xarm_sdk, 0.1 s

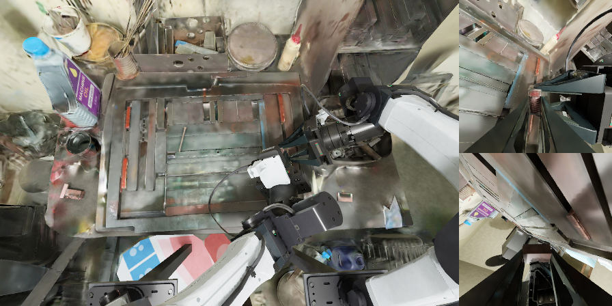R 331 -124 90, -13 81 -57, -67 -50 -55, 41. L 314 -106 97, 88 -16 -45, 13 -83 55, 19. Camera 194 29 605, 26 -2 -97, -4 -100 1
right.set_servo_cartesian([330.9, -124.0, 90.5, -136.1, 37.5, -23.1])
right.set_gripper_position(353)
left.set_servo_cartesian([313.7, -106.4, 96.9, 129.3, -45.1, 49.7])
left.set_gripper_position(162)

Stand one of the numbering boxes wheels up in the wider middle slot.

right.set_servo_cartesian([330.8, -123.9, 90.4, -136.1, 37.6, -23.2])
right.set_gripper_position(0)
left.set_servo_cartesian([313.7, -106.5, 97.0, 129.3, -45.0, 49.8])
left.set_gripper_position(0)
